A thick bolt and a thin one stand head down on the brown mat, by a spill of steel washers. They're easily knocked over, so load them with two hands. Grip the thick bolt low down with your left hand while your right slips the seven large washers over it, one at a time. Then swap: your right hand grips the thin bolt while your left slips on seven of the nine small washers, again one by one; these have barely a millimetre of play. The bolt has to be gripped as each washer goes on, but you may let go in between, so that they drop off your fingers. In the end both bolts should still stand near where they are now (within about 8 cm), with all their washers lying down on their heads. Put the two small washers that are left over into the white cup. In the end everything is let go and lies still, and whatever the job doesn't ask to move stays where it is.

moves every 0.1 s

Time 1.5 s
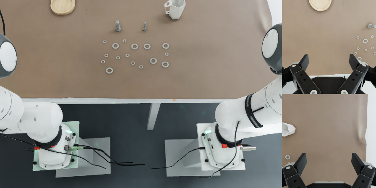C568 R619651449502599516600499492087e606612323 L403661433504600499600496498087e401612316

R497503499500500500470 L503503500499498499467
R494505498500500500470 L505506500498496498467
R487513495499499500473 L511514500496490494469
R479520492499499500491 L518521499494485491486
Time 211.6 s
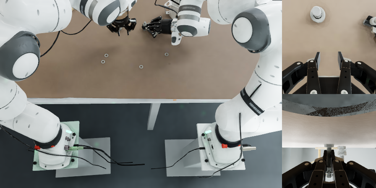C568 R507741442415541533464501407010e595627353 L482729419505600509599495509042e414615326

R501506498 L461509461494502501500
R501506498 L460509461494502501500
R501506498 L459508462494502501500
R501506498 L463507465494501501500
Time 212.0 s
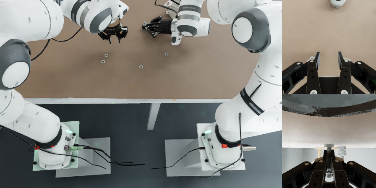C568 R507741442415541533464501407010e595627353 L471732410501600505600499509042e411613319

R501506498 L466508467494501501500
R501506498 L468510468494502501500
R501506498 L475514473495502500500
R501506498 L481518478496502499500
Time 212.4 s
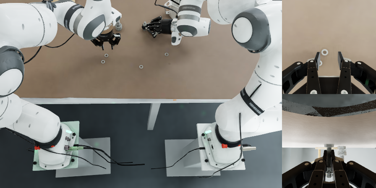C568 R507741442415541533464501407010e595627353 L463736403498600502600502509042e408612314

R501506498 L488520485497502498500
R501506498 L494521491497502497500
R501506498 L496517495497501497500
R501506498 L498515497497501497500
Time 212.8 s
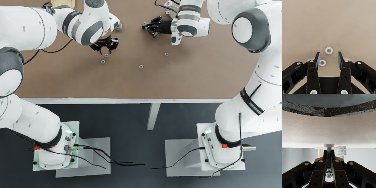C568 R507741442415541533464501407010e595627353 L460740400498600502600502509042e408612313

R501506498 L500515499497501497500
R501506498 L501514500497502498500
R501506498 L501515500497502498500
R501506498 L501516500497502498500
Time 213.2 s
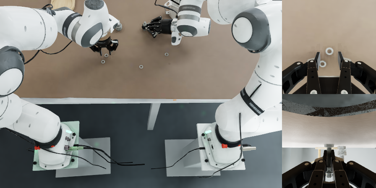C568 R507741442415541533464501407010e595627353 L460742400498600502600502509042e409612314

R501506498 L501515501497501498500
R501506498 L501515501497501498500
R501506498 L501513501497501498500
R501506498 L500512501497501498500
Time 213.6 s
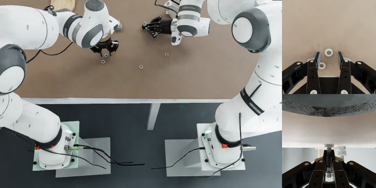C568 R507741442415541533464501407010e595627353 L461744400498600502600501509042e409612315

R501506498 L500512500497501498500
R501506498 L500511500497501498500
R501506498 L500510500497501498500
R501506498 L500509501497501498500
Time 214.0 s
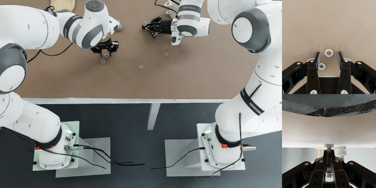C568 R507741442415541533464501407010e595627353 L460745400498600502600501509042e409612316

R501506498 L500508501497501498500
R501506498 L501507501498501498500
R501506498 L501505501
R501506498 L502502501
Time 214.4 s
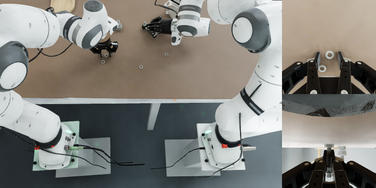C568 R507741442415541533464501407010e595627353 L460747400500600500600500508042e410613317

R501506498 L502501500
R501506498 L502501500
R501506498 L502501500
R501506498 L502501500
R501506498 L502501500
R501506498 L502501500
R501506498 L502501500
R501506498
R501506498
R501506498
R501506498
R501506498
R501506498 L500500499
R501506498 L500499499
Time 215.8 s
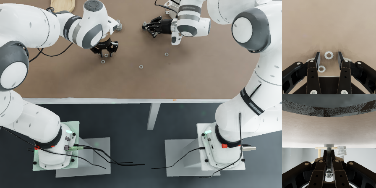C568 R507741442415541533464501407010e595627353 L460747400500600500600500508042e410613318

R501506498 L500498499499500501460
R501506498 L500498499499500501460
R501506498 L500500500500500500460
R501506498 L500500500500500500476
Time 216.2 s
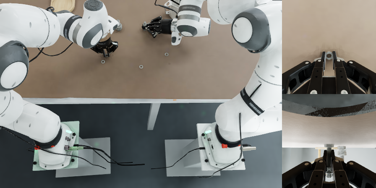C568 R507741442415541533464501407010e595627353 L461747401501600501600499508018e410613318

R501506498 L500500500500500500482
R501506498 L500500500500500500482
R501506498 L500500500500500500482
R501506498
R501506498
R501506498
R501506498
R501506498
R501506498
R501506498
R501506498 L500496500
R501506498 L500492500
R501506498 L503483503
R501506498 L506473505
R501506498 L515469514501500499490
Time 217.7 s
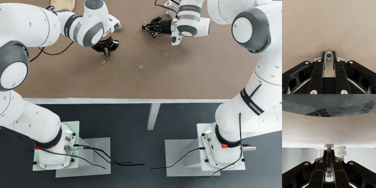C568 R507741442415541533464501407010e595627353 L463744402502600501600498508018e410613318

R501506498 L523467520502500498490
R501506498 L522472519502500498490
R501506498 L526478521502500498490
R501506498 L529482523502500498490
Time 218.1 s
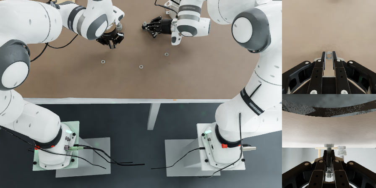C568 R507741442415541533464501407010e595627353 L470738409505600505600495507018e411613319

R501506498 L531484525501499498490
R501506498 L534483528502498498490
R501506498 L536483529502498497490
R501506498 L535482529502498498490
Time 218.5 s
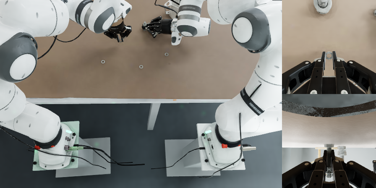C568 R507741442415541533464501407010e595627353 L480735417510599507599490505018e414615326

R501506498 L535481529502498498490
R501506498 L535480530503497498490
R501506498 L533480529503497499490
R501506498 L533480530503497499490
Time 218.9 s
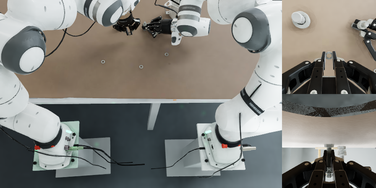C568 R507742442415541533464501407010e595627353 L492732425515598509599485505018e417619333

R501506498 L532480531503498499490
R501506498 L528481529503498500490
R501506498 L524482527503498501490
R501506498 L520483524503498502490
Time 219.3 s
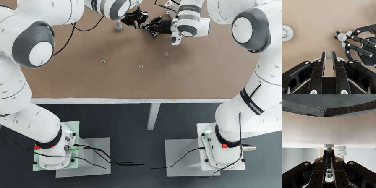C568 R507742442415541533464501407010e595627353 L502730433519598511598480505018e421622339

R501506498 L515484521503498502490
R501506498 L509485516503498503490
R501506498 L506487514503498503490
R501506498 L504487512503498504490
